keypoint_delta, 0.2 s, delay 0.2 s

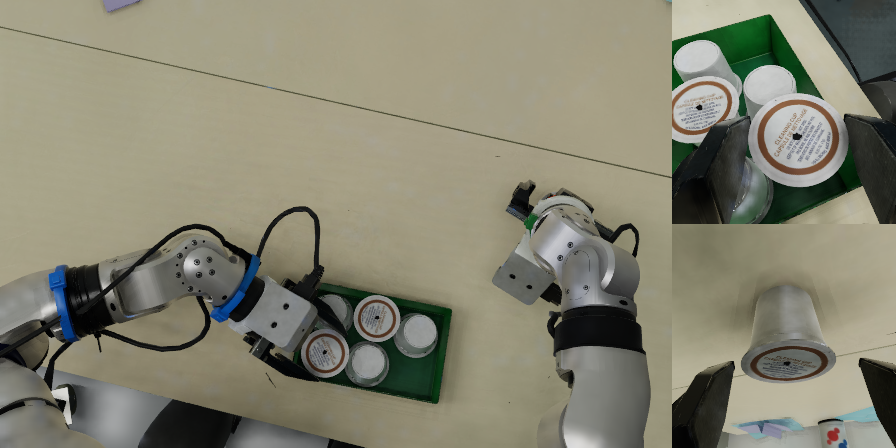R 250 795 214, 24 87 42, -84 -3 54, 73. L -12 781 53, 73 51 -46, -54 0 -84, 51. Camera 846, 0 97 24, 100 0 0

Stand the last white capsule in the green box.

R503506499478499513529503480 L500509499504500507493501489
